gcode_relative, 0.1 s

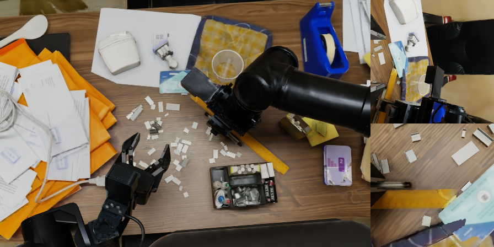R 349 -62 16, 4 4 -100, 69 -72 0, 7. L 287 103 158, 83 -39 -41, -43 -90 0, 59. Camera 167 39 911, 21 -1 -98, -6 -100 0

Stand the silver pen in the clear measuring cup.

T1 G91 G1 X0.2 Y0.4 Z12.4 A0.1 B-0.1 C0.0 S0.0
T2 G91 G1 X0.0 Y0.0 Z0.0 A0.0 B0.0 C0.0 S59.7
